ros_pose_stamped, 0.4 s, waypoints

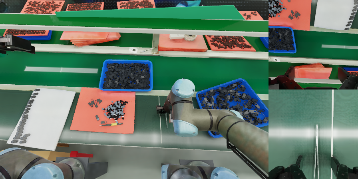R 306 -180 20, 0 0 -100, 2 100 0, 60. L 381 368 433, 50 1 -87, -3 100 0, 87. Camera 79 -9 755, 46 2 -89, 2 -100 -1
right_pose: {position: {x: 0.3060, y: -0.1803, z: 0.0196}, orientation: {x: -0.012, y: -1.000, z: -0.001, w: 0.001}}
right_gripper: {position: 0.0598}
left_pose: {position: {x: 0.3808, y: 0.3678, z: 0.4333}, orientation: {x: -0.013, y: 0.966, z: 0.002, w: 0.259}}
left_gripper: {position: 0.0875}

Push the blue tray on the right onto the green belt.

right_pose: {position: {x: 0.3054, y: -0.1867, z: 0.0420}, orientation: {x: -0.012, y: -1.000, z: -0.001, w: 0.001}}
right_gripper: {position: 0.0876}
